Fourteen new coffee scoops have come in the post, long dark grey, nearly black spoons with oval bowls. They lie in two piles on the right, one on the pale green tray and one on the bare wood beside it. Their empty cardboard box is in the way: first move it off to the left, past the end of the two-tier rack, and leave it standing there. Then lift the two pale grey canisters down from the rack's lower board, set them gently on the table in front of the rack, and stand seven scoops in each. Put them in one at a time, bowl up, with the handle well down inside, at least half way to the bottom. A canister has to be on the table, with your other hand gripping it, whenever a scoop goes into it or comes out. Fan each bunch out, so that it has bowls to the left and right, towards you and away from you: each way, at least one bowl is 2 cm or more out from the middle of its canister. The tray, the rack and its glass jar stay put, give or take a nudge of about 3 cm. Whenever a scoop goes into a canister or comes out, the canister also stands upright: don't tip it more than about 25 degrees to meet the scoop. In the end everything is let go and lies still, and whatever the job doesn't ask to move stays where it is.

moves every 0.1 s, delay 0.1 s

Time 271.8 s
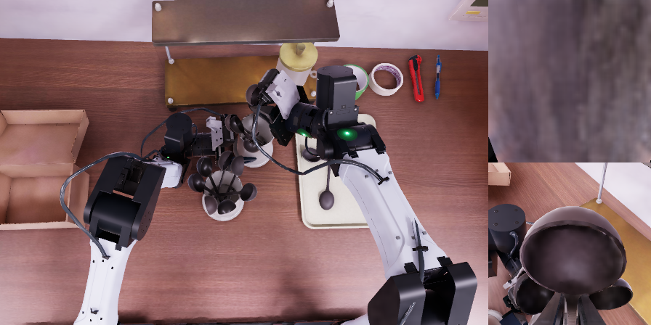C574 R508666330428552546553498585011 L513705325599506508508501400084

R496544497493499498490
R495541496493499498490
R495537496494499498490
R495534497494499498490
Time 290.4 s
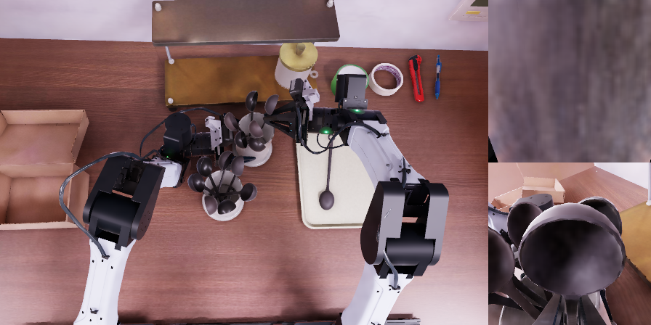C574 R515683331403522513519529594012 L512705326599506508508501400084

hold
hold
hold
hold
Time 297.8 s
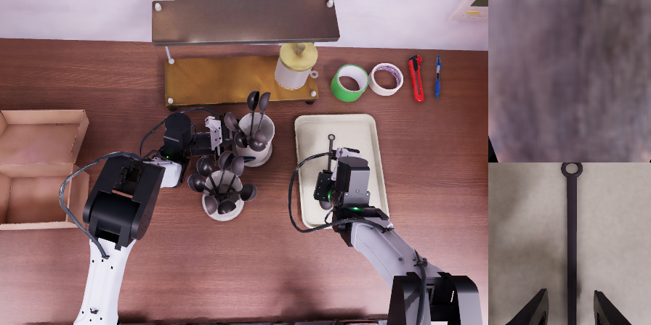C574 R560714306509580559599500486032 L512705326599506508508501400084

R500517496497499500500
R500516496496499500500
R500513496496499500500
R500511497497499500500
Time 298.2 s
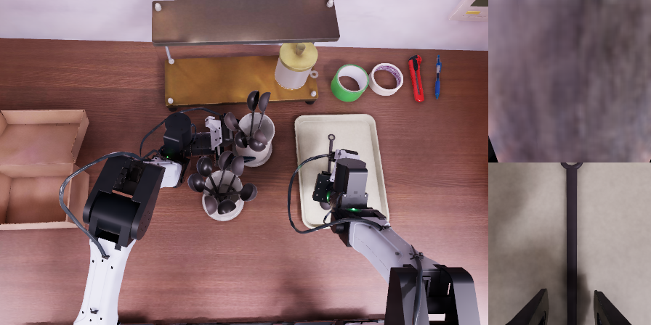C574 R560716306509580559599500486032 L512705326599506508508501400084

R500509497497499500500
R500510497497499500500
R500510496496499500500
R500510496496499500500
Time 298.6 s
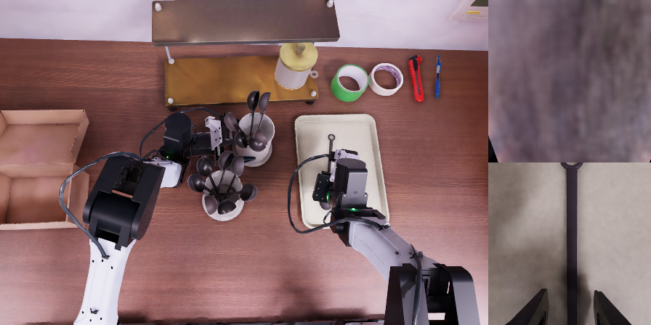C574 R560716306509581559599500486032 L512705326599506508508501400084

R500508497
R499504498
R499502499
R500502499
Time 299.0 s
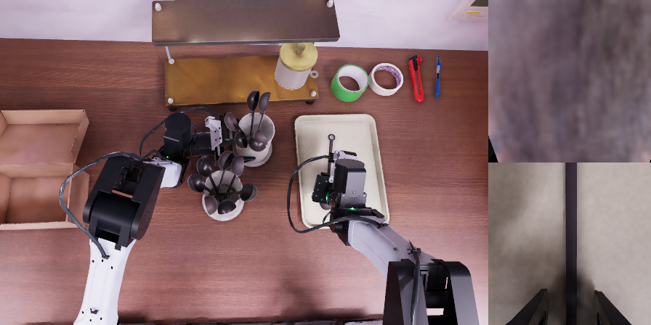C574 R560718306509581557599500486032 L512705326599506508508501400084

R500502499
R500502499
R500502499
R500502500
R500502500
R500502499
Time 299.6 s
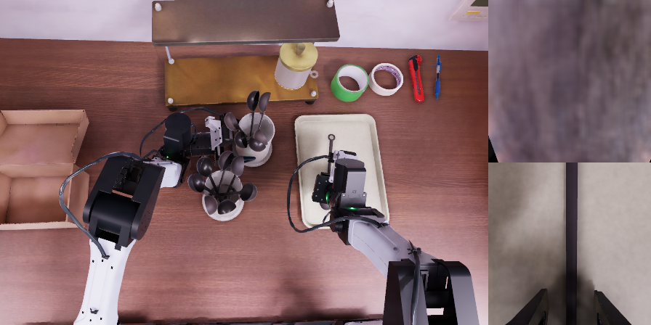C574 R560718306509582557599499486032 L512705326599506508508501400084

R500502499
R500502499
R500502499500500500468
R499502499500500500468
R501502498500501500490
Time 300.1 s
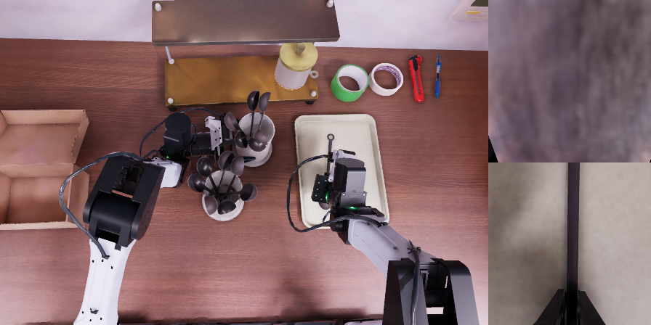C574 R560718306507582557599500487011 L512705326599506508508501400084

R501502498500501500490
R501502498500501500490
R501498499
R501495501
R501488502
R501481504
R501471504
R500461504503501500490
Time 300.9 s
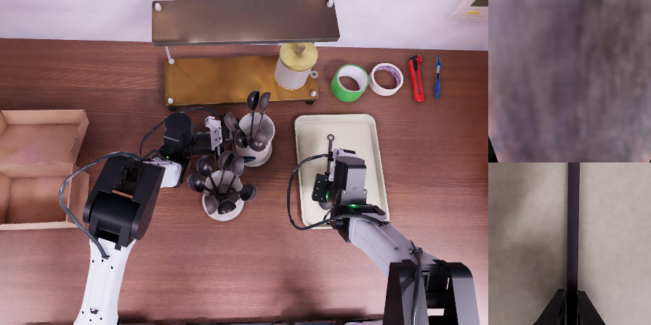C574 R560717305507584553599500487011 L512705326599506508508501400084

R500454507505501500490
R500448511509501500490
R500453518512501500490
R501461519512501500490
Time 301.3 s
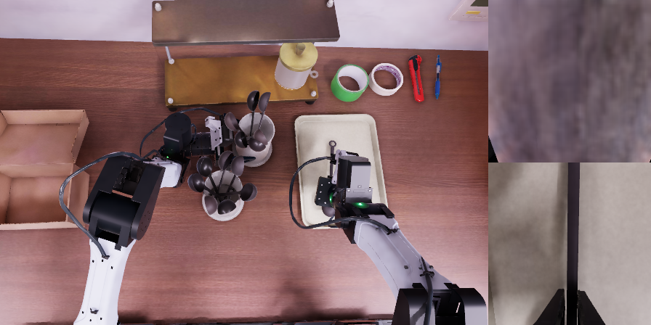C574 R560710301507586550599499487011 L512705326599506508508501400084

R501471516510501500490
R501474514509501500490
R501473515509501500490
R501473515509501500490
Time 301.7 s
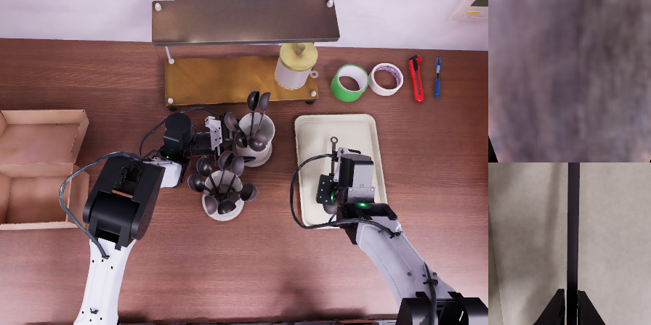C574 R560709302507586551599499487011 L512705326599506508508501400084

R501477513508501500490
R501486508505501500490
R501495504
R500498502
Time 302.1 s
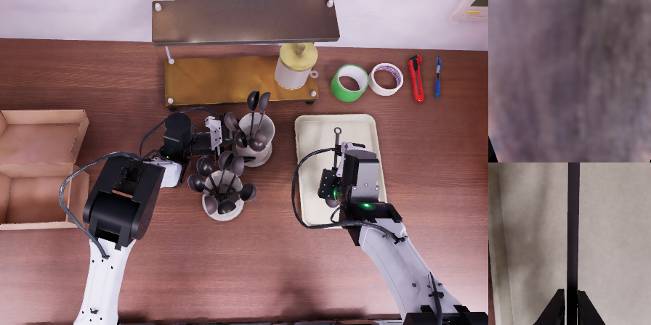C574 R560703305507583556599500487011 L512705326599506508508501400084

R500498502
hold
hold
hold
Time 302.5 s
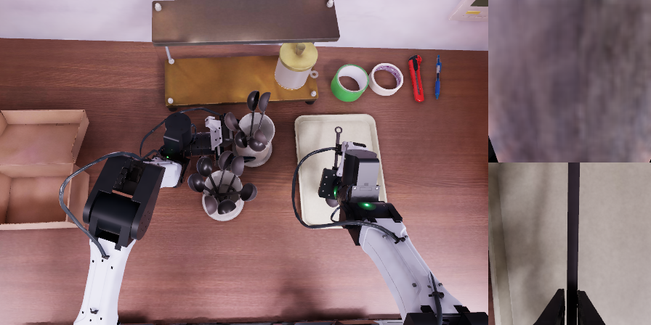C574 R560703305508582556599500486011 L512705326599506508508501400084

hold
R511490502500500501490
R522480502500501503490
R529465505499503509490
R529455507498503514490
R515456510498503519490
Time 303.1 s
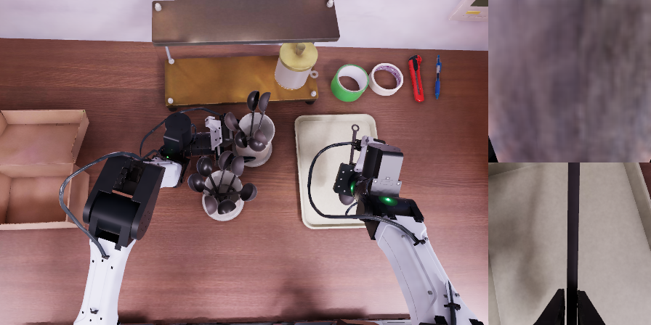C574 R569696305509584553598503479011 L512705326599506508508501400084

R503461511499503522490
R489472510497504525490
R484481509494506527490
R479488508491508527490
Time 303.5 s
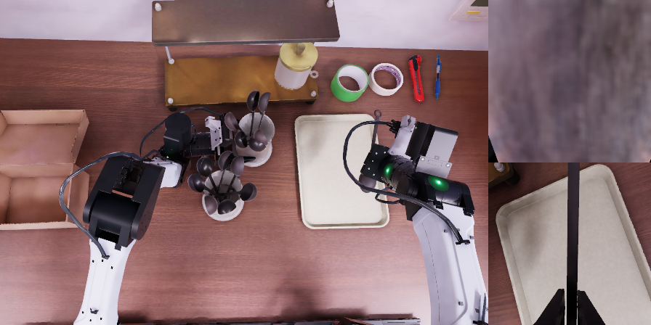C574 R573680309497585553594521472011 L512705326599506508508501400084

R477489507491510527490
R475488507490511527490
R473489507489511527490
R471491508488511526490
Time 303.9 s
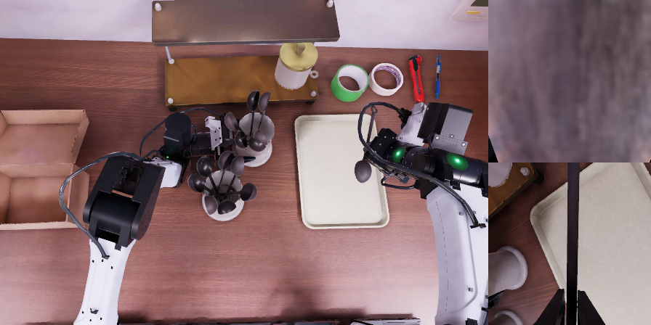C574 R567672311480586547581542458011 L512705326599506508508501400084

R469492507487511526490
R466492507486511525490
R463492507486511525490
R463493507485511525490
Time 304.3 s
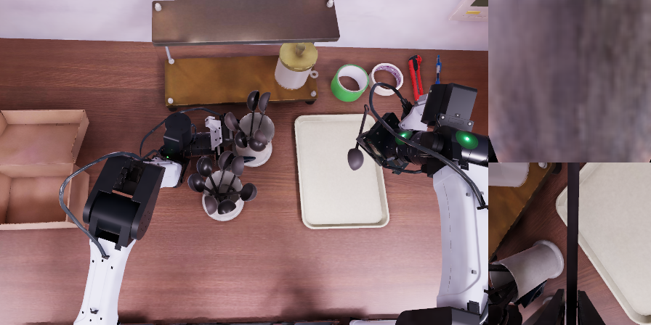C574 R562668314469585542566551445011 L512705326599506508508501400084

R463493506484511525490
R463494506483510524490
R462494505482510524490
R461494505481510524490
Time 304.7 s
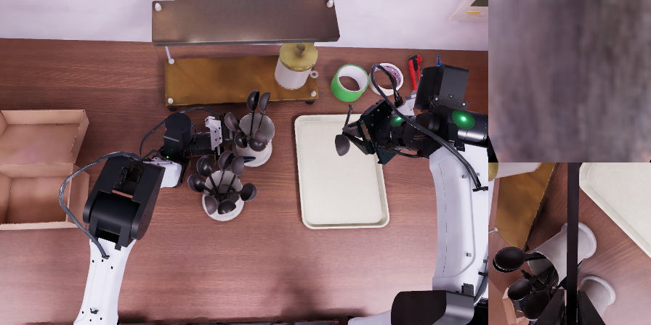C574 R553663317456582536547556432011 L512705326599506508508501400084

R461495505480510523490
R461495505479510523490
R461495505479510523490
R462495505478510522490
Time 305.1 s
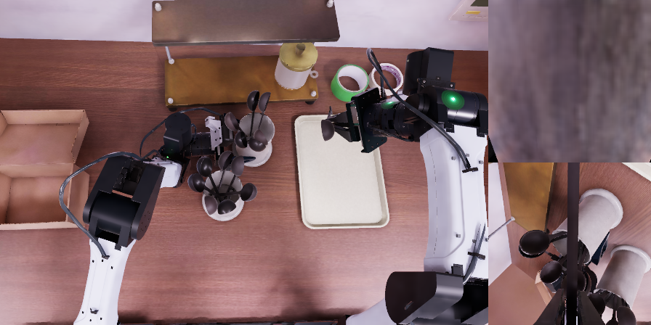C574 R543659319443577530528552419011 L512705326599506508508501400084

R462495504477510522490
R462495504476510521490
R462496503475509521490
R462496503474508521490
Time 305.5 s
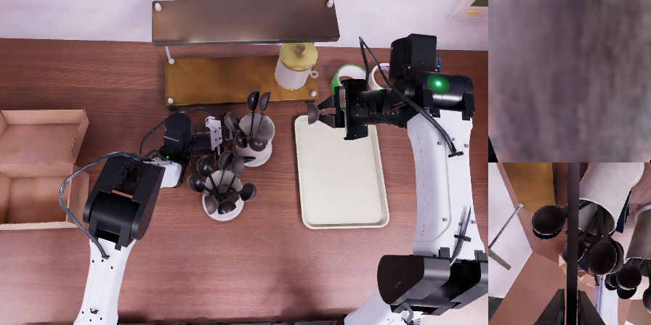C574 R532654322432569523508539408011 L512705326599506508508501400084

R463496504474508520490
R463496504474508520490
R463496503474508520490
R468508502476506519490
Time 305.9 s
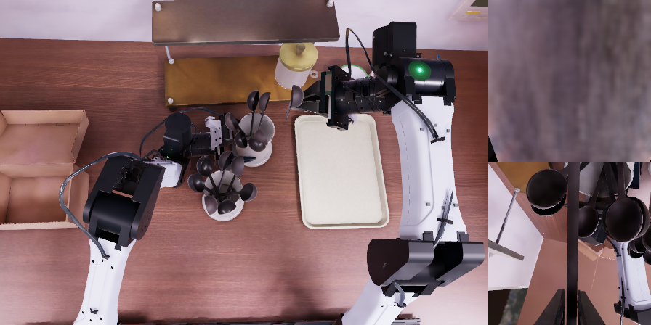C574 R524651324424562518496523403011 L512705326599506508508501400084

R473520502479505518490
R482538499482503515490
R488549493484501512490
R491547490488499510490
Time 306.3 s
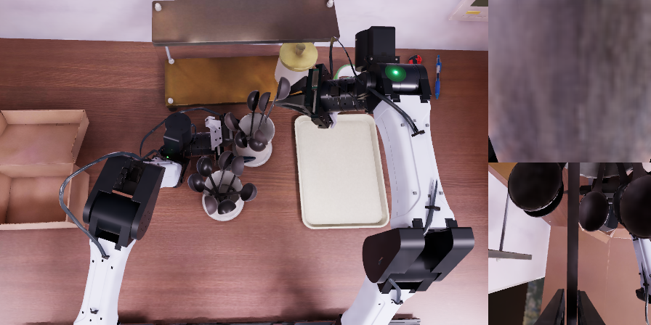C574 R517660328416552516486508401011 L512705326599506508508501400084

R493540488492498509490
R494524489494498508490
R495522489494498507490
R496522491496498507490
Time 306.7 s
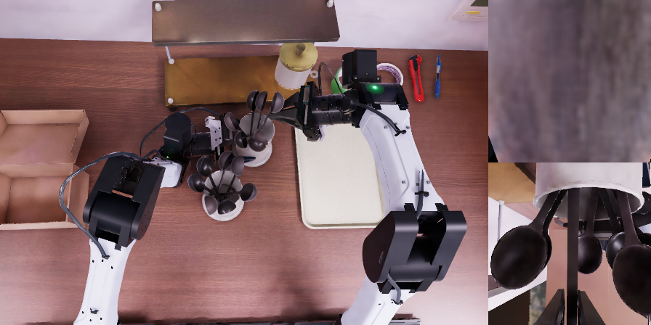C574 R517670328414549514486505401011 L512705326599506508508501400084

R496525491495498507490
R496522490494498507490
R496521491494498507490
R496521491494498506490
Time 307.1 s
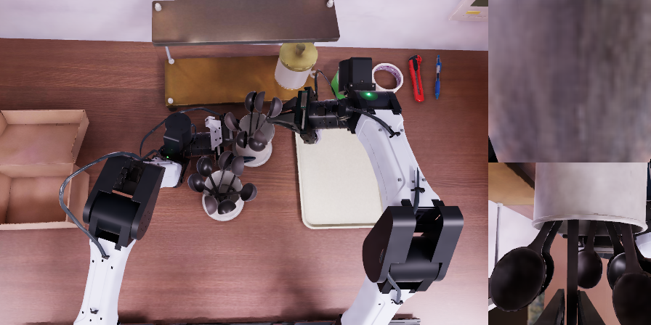C574 R516675328413547515487506401011 L512705326599506508508501400084

R497522491493498506490
R497522491493498506490
R497524491493498506490
R497525491492499506490
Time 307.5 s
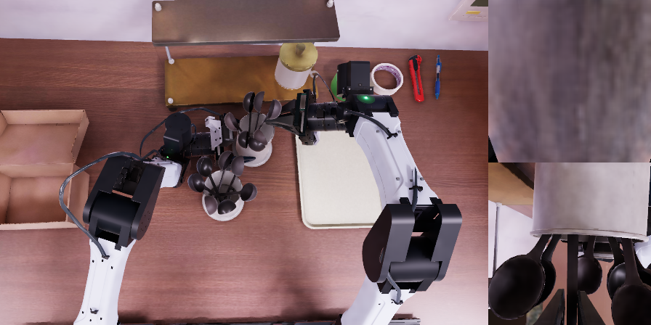C574 R516677328412545515487507401011 L512705326599506508508501400084

R497526491492499505490
R498522490492499505490
R498520490492498505490
R498517491492498505490
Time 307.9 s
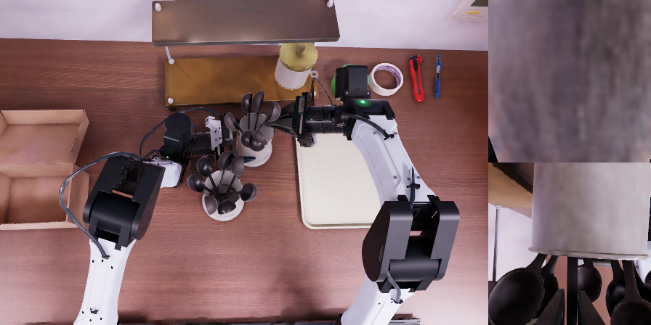C574 R515679327412545515487507401011 L512705326599506508508501400084

R498516491492498504490
R498515491493499504490
R498514492494499504490
R499513493494499504490
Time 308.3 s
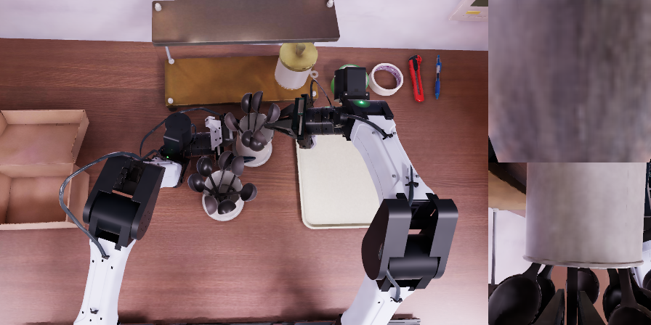C574 R515681326411544513487504401011 L512705326599506508508501400084

R499508496496499503490
R499503497
R499500497
R499499498
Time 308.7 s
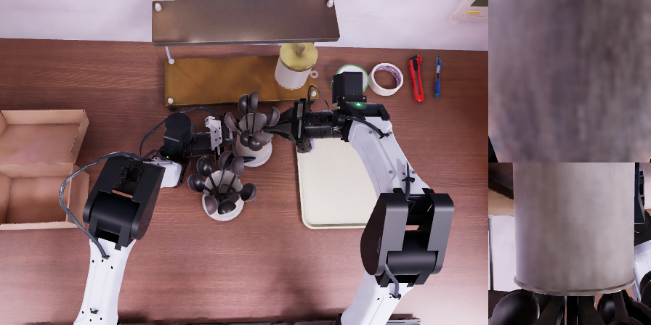C574 R515684326410542511488500401011 L512705326599506508508501400084

hold
hold
hold
R499499500500500500532
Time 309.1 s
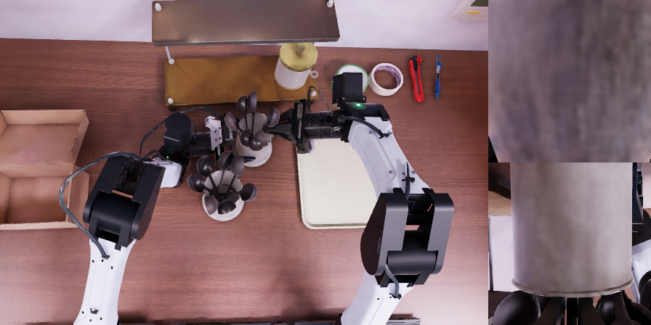C574 R515684326410542511488500401011 L512705326599506508508501400084

R500499500500500500532
R500500500500500499521
hold
hold
